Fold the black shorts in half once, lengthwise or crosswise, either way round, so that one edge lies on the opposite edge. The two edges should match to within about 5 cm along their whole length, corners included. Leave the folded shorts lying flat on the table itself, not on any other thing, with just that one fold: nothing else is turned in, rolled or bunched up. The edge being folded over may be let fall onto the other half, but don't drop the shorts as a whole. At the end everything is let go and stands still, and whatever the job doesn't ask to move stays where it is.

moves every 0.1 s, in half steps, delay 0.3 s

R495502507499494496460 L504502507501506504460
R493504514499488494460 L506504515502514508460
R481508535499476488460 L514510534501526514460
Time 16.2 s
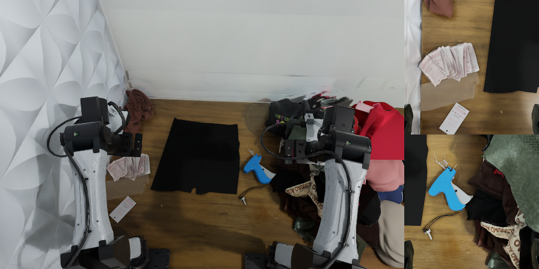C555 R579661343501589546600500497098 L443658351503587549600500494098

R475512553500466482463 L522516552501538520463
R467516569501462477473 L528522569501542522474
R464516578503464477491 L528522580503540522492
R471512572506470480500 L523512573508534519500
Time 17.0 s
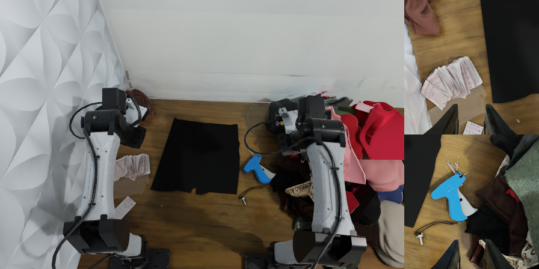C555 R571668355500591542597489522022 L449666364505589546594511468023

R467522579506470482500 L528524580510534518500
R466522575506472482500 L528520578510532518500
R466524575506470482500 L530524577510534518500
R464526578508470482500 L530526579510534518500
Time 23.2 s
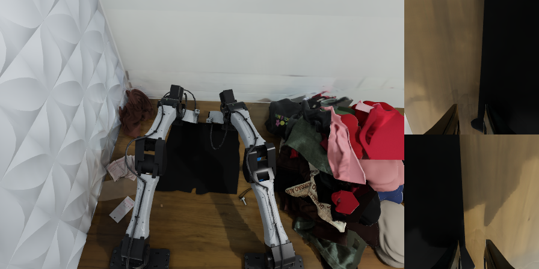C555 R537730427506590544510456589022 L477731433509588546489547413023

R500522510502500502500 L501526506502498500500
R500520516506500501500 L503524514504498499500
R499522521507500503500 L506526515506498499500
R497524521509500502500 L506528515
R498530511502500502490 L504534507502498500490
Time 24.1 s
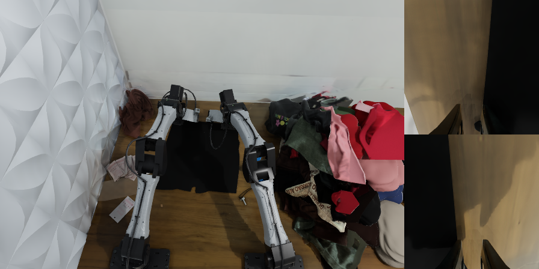C555 R537730430506588547510452587015 L477731436510586549489550414015

R502534491494500499491 L500542490492498502491
R503534493494500499491 L498540490492498502492
R503530493494500499492 L498534492494498501493
R503524493 L500528492
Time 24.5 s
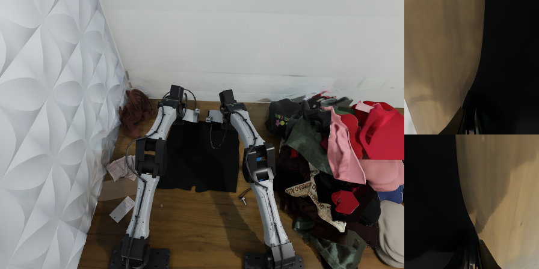C555 R537731430506588547510452587009 L477731436510586549489550414009

R503524493 L500530492
R505524493 L500530492
R503524493 L498530492
R503524493 L498530492
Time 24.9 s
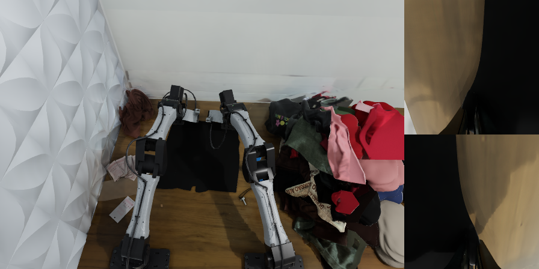C555 R537731430506588547510452587008 L477731436510586549489550414009

R503524493 L500530492
R503524493 L500528492
R503524493 L498528492
R503522493 L498528492
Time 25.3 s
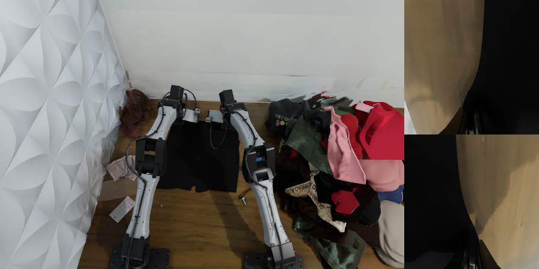C555 R537731430506588547510453587008 L477731436510586549489550414009

R503522493 L500526492
R501522494 L498526492
R500492498502500500492 L500494498500500500493
R501462504506500501492 L503460503506500499493
R500432502510500500492 L500430502510500498493
R500402502515500501492 L500400502514500497493
R501374494518500500492 L499372494518500496493
R503348487520500499492 L497344488519500496493
R501352494522500499492 L496350493521500495493
R498330490529500500492 L491328490528500496493
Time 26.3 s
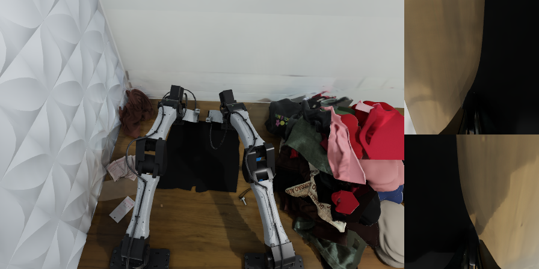C555 R537731430506588547510453588008 L477731435510587549489550414008

R498360490525500501492 L492360492524500497493
R495350479527500500492 L490350482524500497493
R495334470531502499492 L487336470528498496493
R496352474529502500492 L488352474526498496493
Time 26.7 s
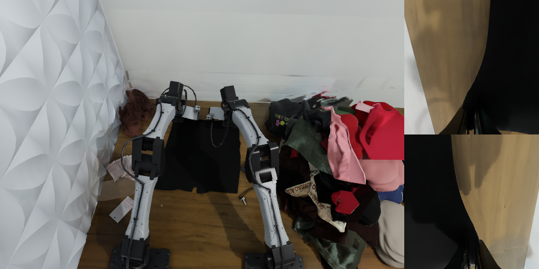C555 R537721426506587549509451587008 L478721432511585551489552415008

R494336466533502499492 L487332468532498497493
R498362484531502501492 L491356488532500497493
R495364462529502502492 L488362464530500497493
R494356446531504501492 L485352450532500497493
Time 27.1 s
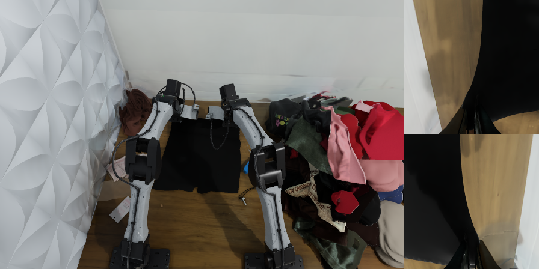C555 R536710421507585552508448585008 L477711426512584553490554416008

R492356428533504501492 L482352432532500497493
R495364452533504501492 L487358460534498496493
R498368457535504502492 L488364464536498496493
R500388463531506503492 L489384468532498497493
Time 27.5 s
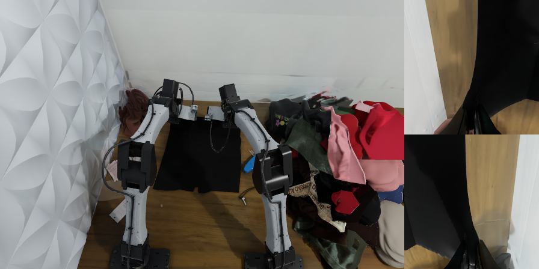C555 R535702413507584554506445583008 L476703418512582555490556418008

R496404439528504504492 L485400444528498498493
R492400428530504504492 L483392434531498499493
R495396431531504503492 L485390436533498499493
R494398430534506505492 L485394434534498498493
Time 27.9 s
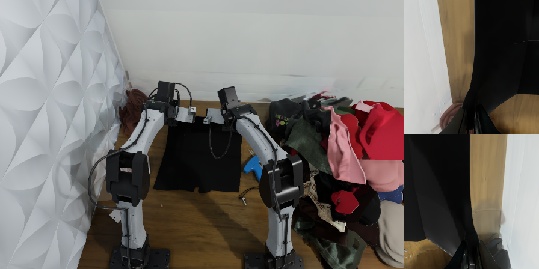C555 R534693404508580560505440580008 L474694410513579560491561422008

R494408428534506505492 L484406432534498498493
R494424430532506505492 L485420434530498497493
R494432428530506505492 L485428434530498497493
R494438428532506507492 L484434432532498497493
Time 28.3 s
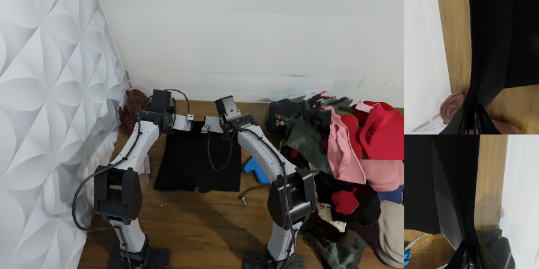C555 R532688392509577564504436577008 L473689397514576564491565425008

R495442431530506507492 L484442432530498497493
R494450430531508509492 L484448432530496497493
R495456431533508509492 L487454435532496497493
R495462433531508509492 L488460437530496497493
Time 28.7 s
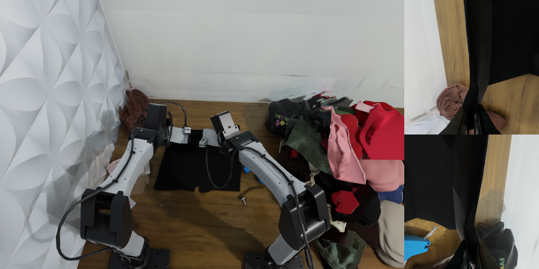C555 R530688380510574567502433574008 L471688386514573567491568427008

R495470435531508511492 L486468440530496497493
R496474439532508513492 L487472442532496495493
R497480441532508513492 L487478443530498495493
R495486444532508513492 L488486447530496495493
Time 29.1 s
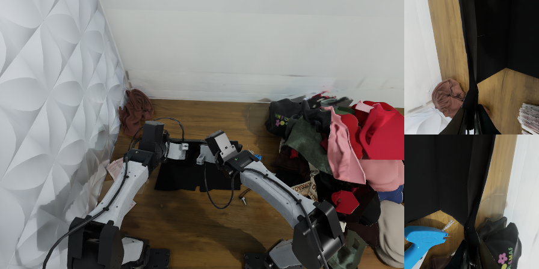C555 R528690366511570570499429571008 L469691372514570570491571431008

R496492448532510513492 L489492451530496495493
R495496452530510516492 L489496453530496495493
R496502456530510516492 L488502458530496495493
R497508460531510518492 L490506463530496495493
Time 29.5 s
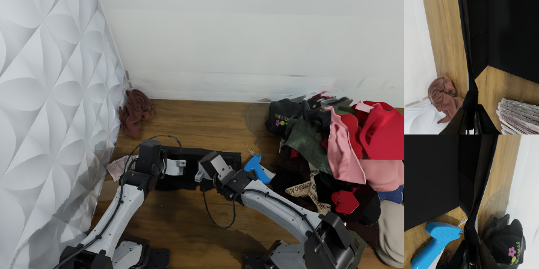C555 R527696354512566574497425567008 L467697360514567573491575434008

R498508466531510518492 L489508468530496495493
R499512469531512520492 L489514472530496495493
R496516474532512522492 L491516477532496495493
R496504484527512520492 L492500492530494495493
